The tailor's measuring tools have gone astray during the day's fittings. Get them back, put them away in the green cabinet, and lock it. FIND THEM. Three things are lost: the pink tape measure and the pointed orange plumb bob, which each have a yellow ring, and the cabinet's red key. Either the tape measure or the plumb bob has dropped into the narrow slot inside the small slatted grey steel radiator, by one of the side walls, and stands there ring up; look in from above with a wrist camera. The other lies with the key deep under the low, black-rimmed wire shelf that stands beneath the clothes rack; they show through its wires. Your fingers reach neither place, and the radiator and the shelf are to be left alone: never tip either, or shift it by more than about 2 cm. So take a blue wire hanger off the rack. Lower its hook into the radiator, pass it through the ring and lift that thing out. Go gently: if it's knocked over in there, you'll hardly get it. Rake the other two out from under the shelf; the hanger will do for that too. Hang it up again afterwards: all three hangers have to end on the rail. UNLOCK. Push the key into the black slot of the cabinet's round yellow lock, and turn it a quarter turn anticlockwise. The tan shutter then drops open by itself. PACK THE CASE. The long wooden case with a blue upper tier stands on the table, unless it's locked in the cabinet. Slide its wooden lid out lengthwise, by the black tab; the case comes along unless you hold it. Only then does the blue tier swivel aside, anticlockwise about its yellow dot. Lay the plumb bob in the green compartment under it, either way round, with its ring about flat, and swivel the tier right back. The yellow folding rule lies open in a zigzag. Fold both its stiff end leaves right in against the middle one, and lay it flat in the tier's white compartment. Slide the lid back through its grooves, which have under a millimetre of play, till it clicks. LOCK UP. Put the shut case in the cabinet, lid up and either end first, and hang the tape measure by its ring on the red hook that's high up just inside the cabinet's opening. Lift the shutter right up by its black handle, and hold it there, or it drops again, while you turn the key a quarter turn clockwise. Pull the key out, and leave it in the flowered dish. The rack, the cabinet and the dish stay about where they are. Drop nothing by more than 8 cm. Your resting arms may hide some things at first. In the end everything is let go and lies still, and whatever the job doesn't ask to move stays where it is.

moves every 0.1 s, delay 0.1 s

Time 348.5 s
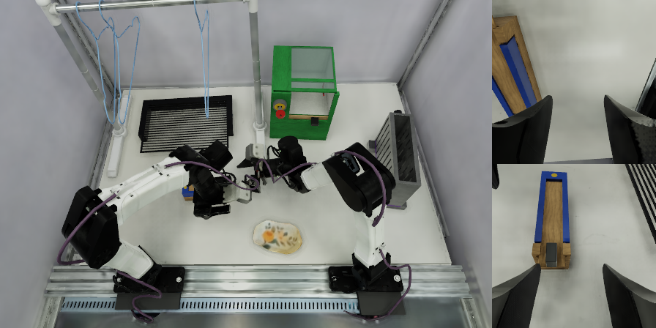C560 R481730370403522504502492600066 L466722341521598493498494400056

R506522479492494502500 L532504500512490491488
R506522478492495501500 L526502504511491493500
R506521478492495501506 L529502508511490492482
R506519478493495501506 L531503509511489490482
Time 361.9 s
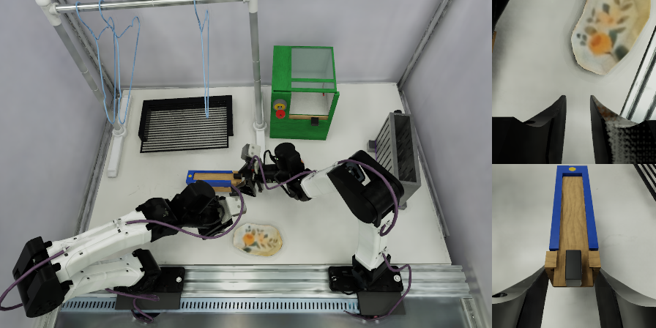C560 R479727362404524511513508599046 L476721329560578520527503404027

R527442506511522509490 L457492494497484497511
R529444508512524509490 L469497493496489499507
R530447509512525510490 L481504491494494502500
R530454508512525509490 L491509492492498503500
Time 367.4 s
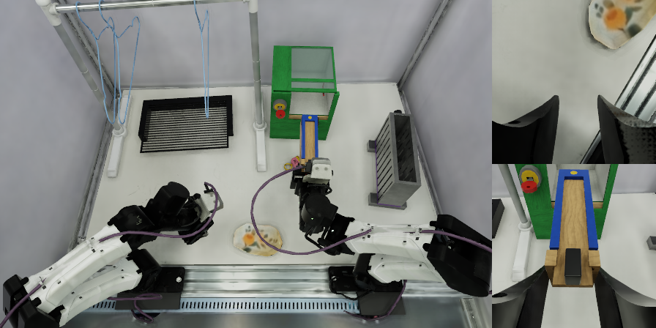C560 R533698363510504599599500490046 L462719328558577527544499410043

R496505515498497500490
R495505516498498500490
R492504517498497501490
R490501518498497502490
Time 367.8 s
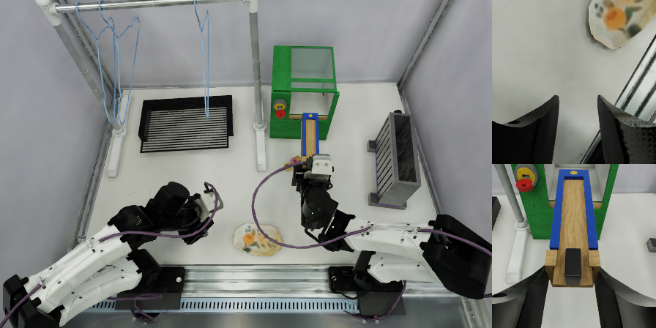C560 R535700366510505599600497490046 L462719328558577527544499410043

R491497519499497503490
R492496519499498503490
R493497518499499503490
R493498516499499503490
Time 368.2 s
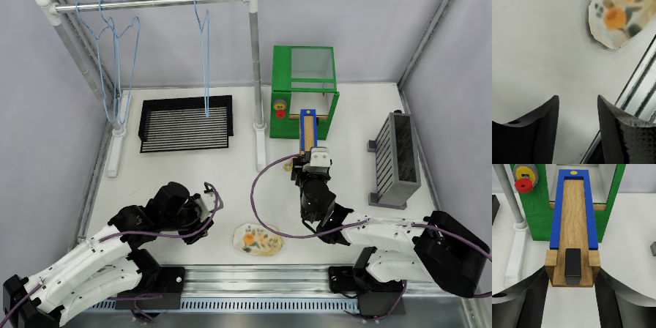C560 R535700371508507599600497492046 L462719328558577527544499410043

R494497514500500503490
R495496513500500503490
R495495513501500504490
R495494513501501504490
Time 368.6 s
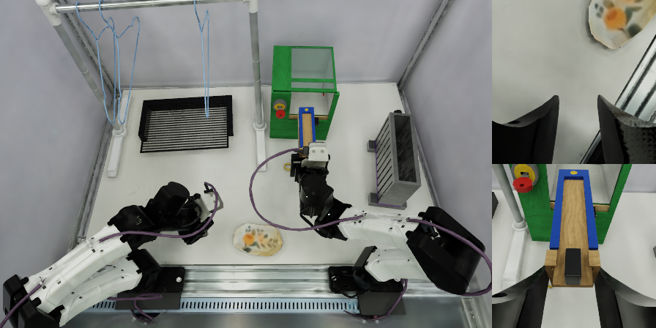C560 R534702374508509599600496493046 L462719328558577527544499410043

R495494512501501505490
R495493509502501505490
R495492507502501505490
R496492505502501505490
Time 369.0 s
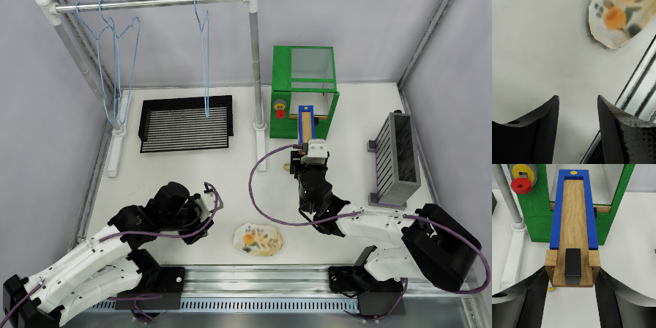C560 R534702376508510599600495493046 L462719328558577527544499410043

R496491505502501505490
R496491505502501505490
R496491505502501504490
R497492504502501504490
R498496502
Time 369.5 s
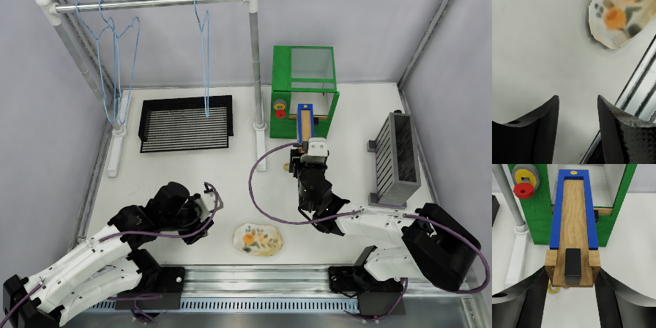C560 R533701377508509599600498493046 L462719328558577527544499410043

hold
hold
hold
R501498500
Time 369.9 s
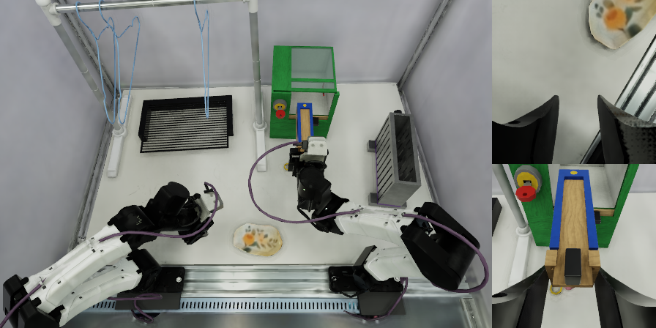C560 R533701377508509599600499493046 L462719328558577527544499410043

hold
R501498504
R500497507501500501490
R501497510
R500496511
R499496512
R498496512501497500490
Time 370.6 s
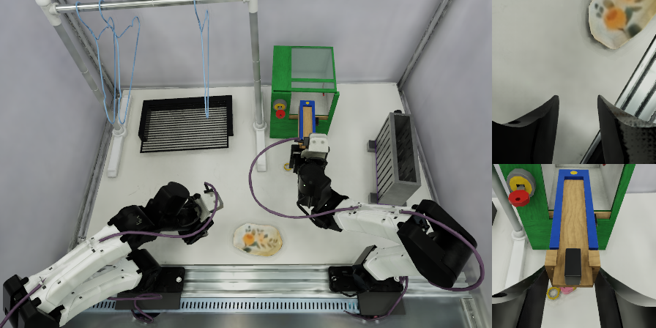C560 R534701380510509599599499490046 L462719328558577527544499410043

R498497512501497500490
R497497511501497500490
R496497512501496500490
R496497514500496500490
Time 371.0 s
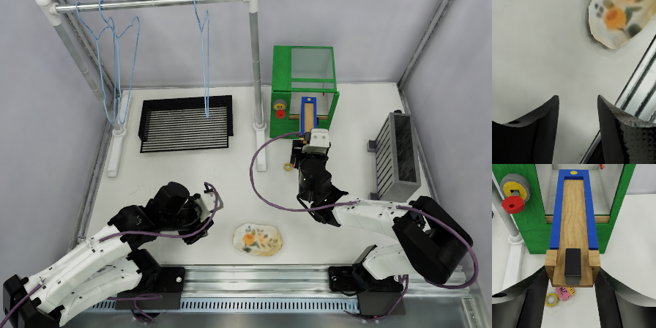C560 R535701383511510599599499489046 L462719328558577527544499410043

R496497517499496500490
R496497520499496500490
R496499521498496499490
R497502522496496499490
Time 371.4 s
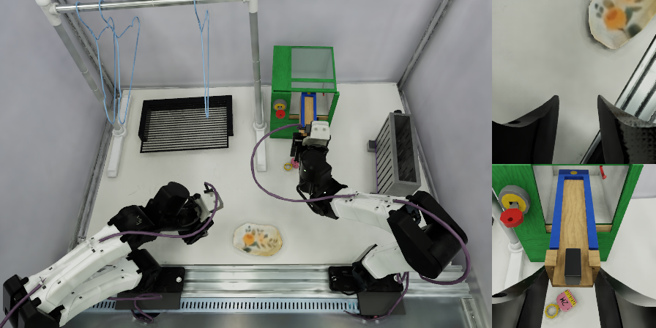C560 R536699389511509599599501489046 L462719328558577527544499410043

R497504521495496499490
R496503521495496499490
R496503522496496499490
R496503523496496499490
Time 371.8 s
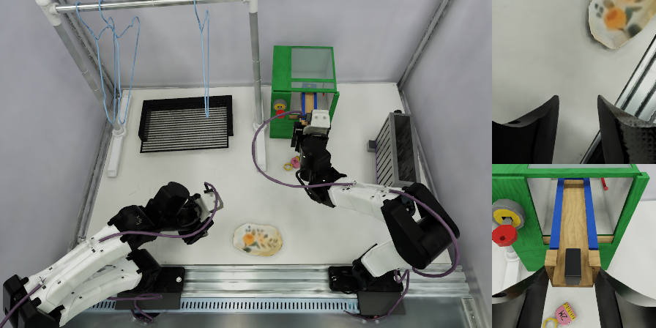C560 R537699396511511599599500489046 L462719328558577527544499410043

R497504525497496499490
R497504526497496500490
R497503527498496500490
R497503528498497500490
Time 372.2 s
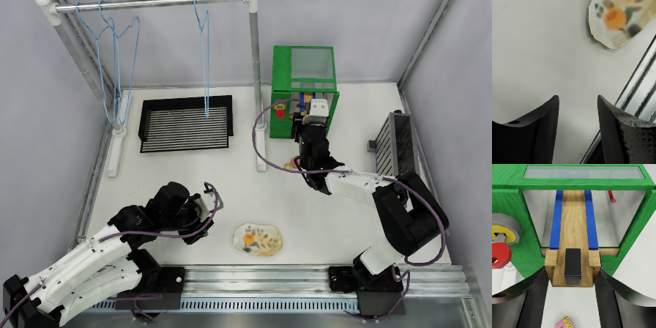C560 R537700405510514599599500490046 L462719328558577527544499410043

R497502528499497500490
R497501528500497501490
R498502527501497501490
R498502526502497500490
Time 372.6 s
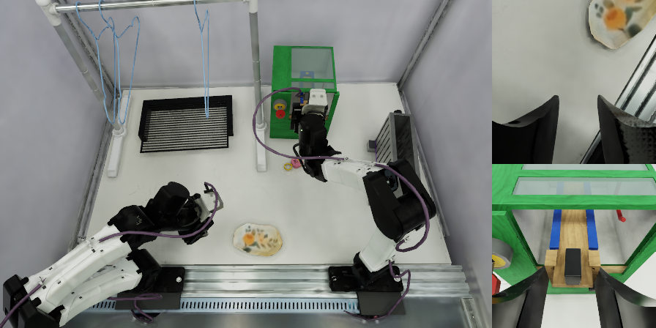C560 R538701413510515598599500490046 L462719328558577527544499410043

R498501526502497500490
R497499526504497501490
R497495525505497501490
R497493523507497501490
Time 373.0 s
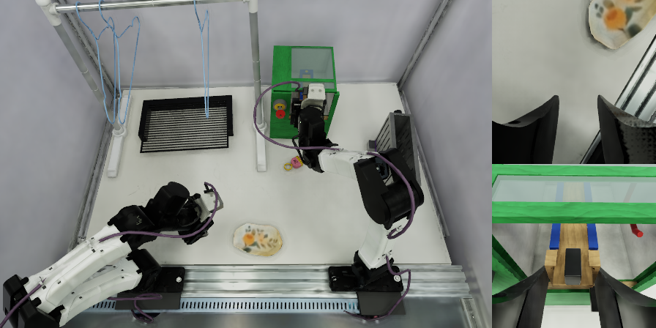C560 R539706420510518598599499490046 L462719328558577527544499410043

R498494519506497501490
R498496516506498500490
R498495511505498500490
R497497507504498499490
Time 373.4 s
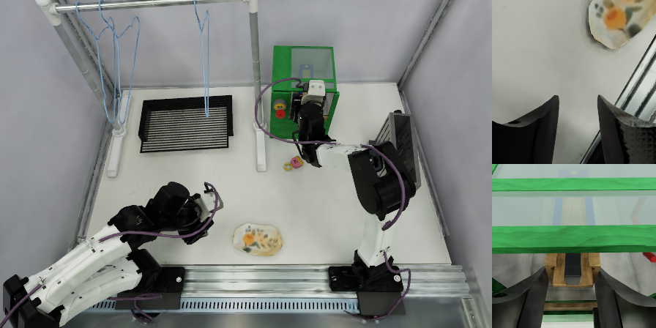C560 R539707426510515598599501489046 L462719328558577527544499410043

R497499504503498499490
R498500503502498499490
R498503503501498499490
R498505502501497498490
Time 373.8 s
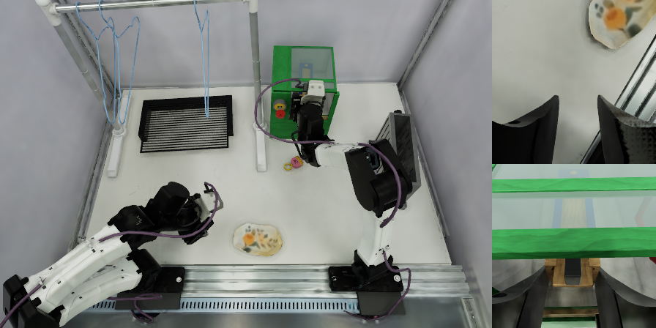C560 R539708428511513599599502489046 L462719328558577527544499410043

R498507501500497498490
R498506501500498498490
R499505500499498498490
R499505499499498498490
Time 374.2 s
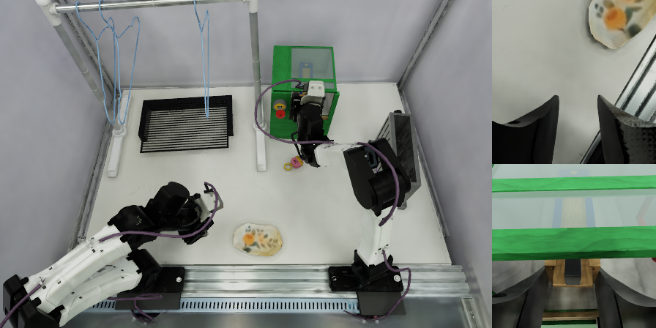C560 R539708429511512599599502489046 L462719328558577527544499410043

R499505499499498498490
R499505499499498498490
R499505499499498498490
R499505499499498498490
R499505499499498498490
R499505499
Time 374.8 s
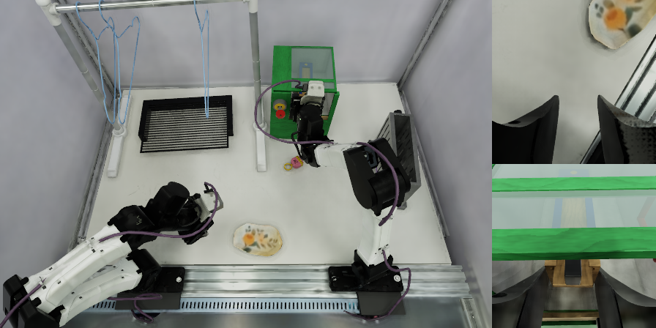C560 R539708429510511599599502490046 L462719328558577527544499410043

R500505498
R500505498
R500505498
R500505498
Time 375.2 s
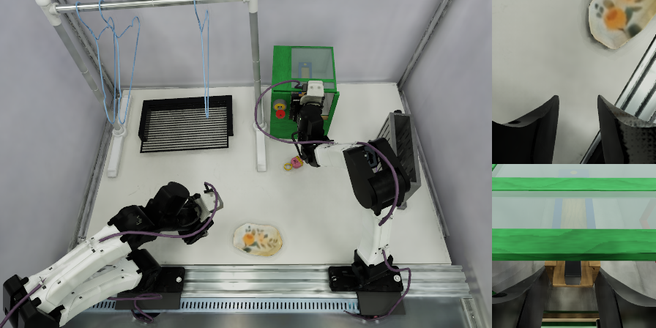C560 R539708429509511599600501491046 L462719328558577527544499410043

R500504498
R500504498
R500504498498500500514
R500503498
R501503498498500500509
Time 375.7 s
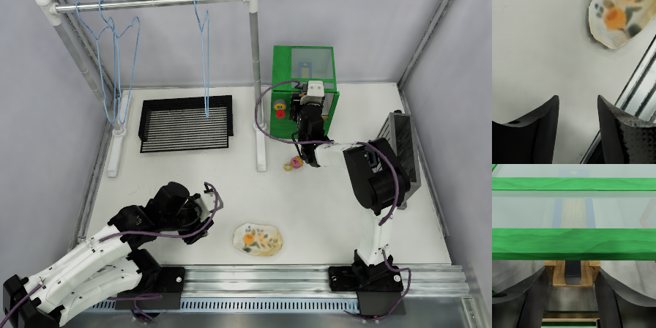C560 R539708429509510599600501491052 L462719328558577527544499410043

R501506498497501499500
R501506494497501499500
R502505491497501499500
R501503484497501499500
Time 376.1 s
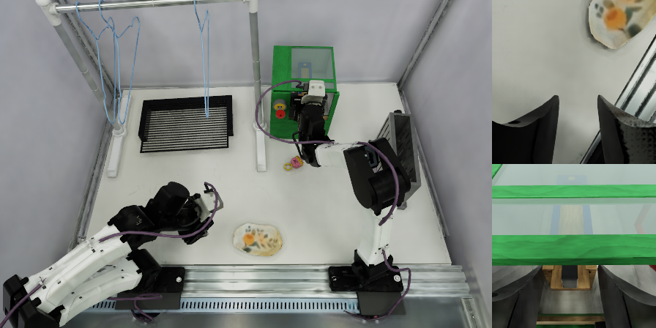C560 R539708429509510599600501491055 L462719328558577527544499410043

R500498479
R499490475
R499483473500502500500
R499482468
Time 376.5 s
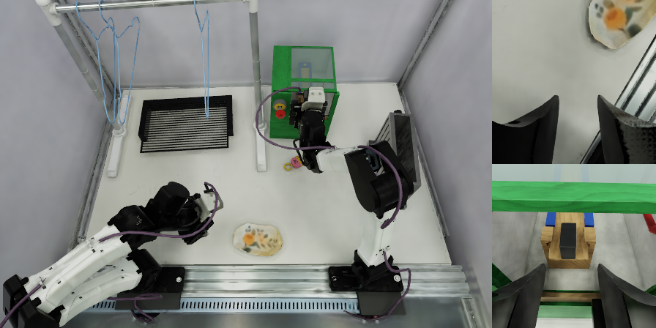C560 R539710424508513599600500492055 L462719328558577527544499410043

R499484464500502499500
R498491462497500497500
R498494464495498495500
R498499471492494490500
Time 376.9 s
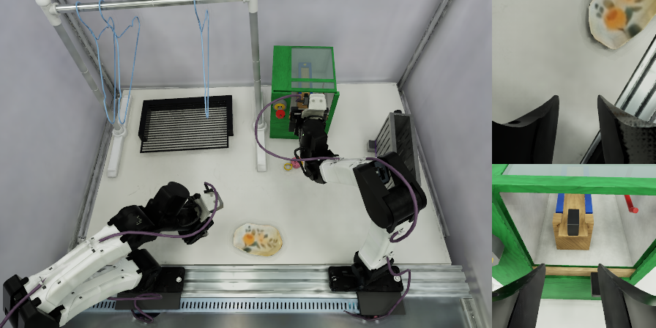C560 R537706414506512599600500494055 L462719328558577527544499410043

R499506476489491486500
R499512482487488482500
R498517485485485480500
R499519486484484479500
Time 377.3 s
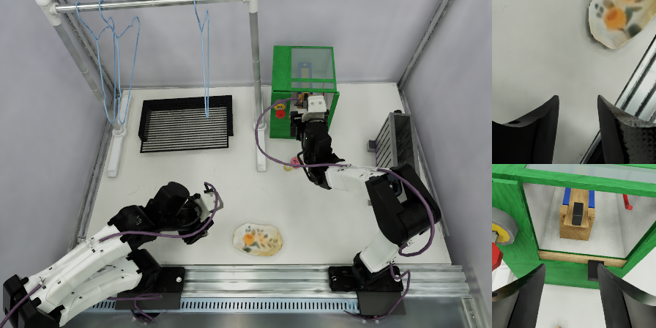C560 R537704408500516599600492501055 L462719328558577527544499410043

R501518487484484479500
R502515487485484479500
R501511488486483480500
R499507488488482481500
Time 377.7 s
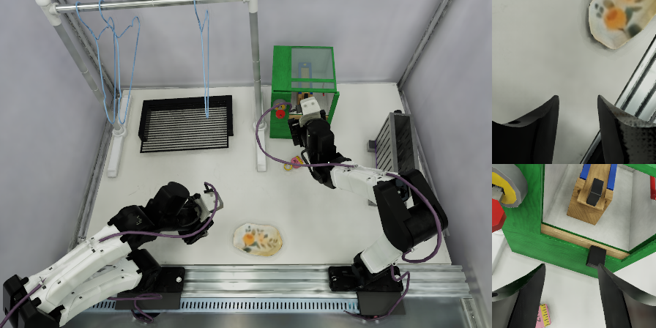C560 R537709405492528596596478515055 L462719328558577527544499410043

R499503490489482482500
R498501489490482482504
R498501489489481483500
R499501488489481483500
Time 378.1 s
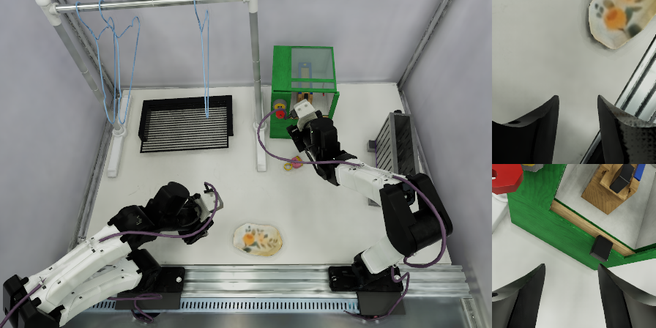C560 R538713401481542589587465535057 L462719328558577527544499410043

R499502487489481484500
R499503486489481484500
R499503484489480484500
R499503484489479485500
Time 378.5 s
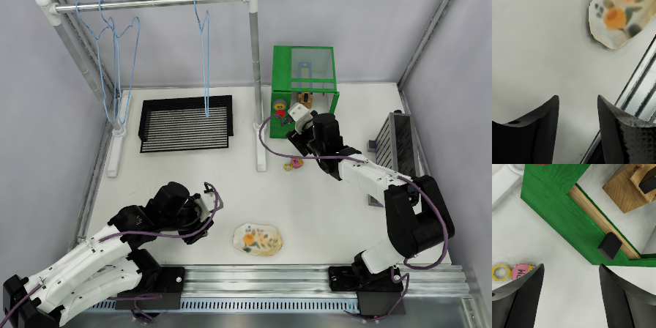C560 R539715398474553580574458552059 L462719328558577527544499410043

R499503484490479485500
R499503484489479486500
R498504483489479486500
R498505483489478487500
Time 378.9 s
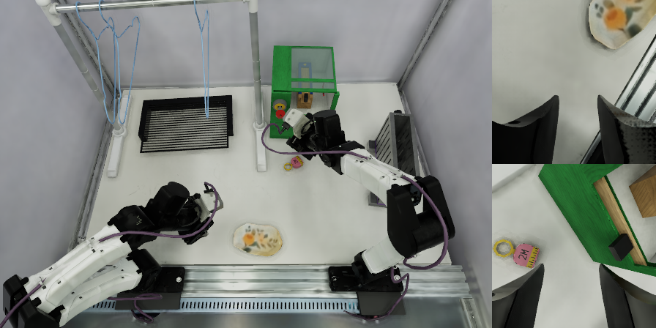C560 R539716395468563570558454568059 L462719328558577527544499410043

R498509482488478487500
R498514481486478487500
R498516481486478487500
R498518481485477487500
